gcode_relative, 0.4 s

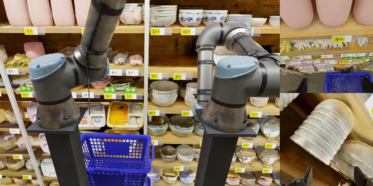R 503 -355 -103, 85 35 -39, -52 65 -56, 69. L 371 363 440, 49 2 -87, -2 -100 -3, 88. Camera -575 -18 399, 90 3 -44, 3 -100 0

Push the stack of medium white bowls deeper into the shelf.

T1 G91 G1 X19.9 Y10.1 Z-5.3 A0.0 B-1.3 C-0.5 S58.5
